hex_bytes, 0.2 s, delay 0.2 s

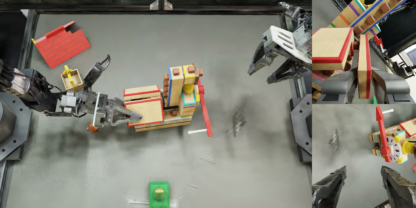R 241 617 328, -47 87 -10, -88 -46 13, 53. L -47 729 272, 98 17 -5, 10 -76 -64, 15. Camera 839, 0 92 38, 100 0 0

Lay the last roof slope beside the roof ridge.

80080080080080080000B8007F2804800800800FFF
